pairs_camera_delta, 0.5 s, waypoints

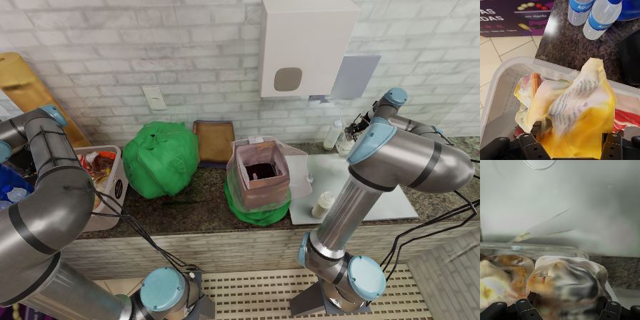R 598 -130 1111, 0 36 93, -100 6 -3, 71. L -742 70 841, 2 64 77, -38 -71 59, 66. Camera 967, -1 -62 -78

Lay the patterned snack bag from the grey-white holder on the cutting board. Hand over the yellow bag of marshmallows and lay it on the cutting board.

R: position x=-47 y=+146 z=-62 rotation rx=+0.2 ry=+0.0 rz=+1.2 grip=+1 | L: position x=+48 y=-47 z=-48 rotation rx=+0.2 ry=-0.1 rz=+0.2 grip=-1
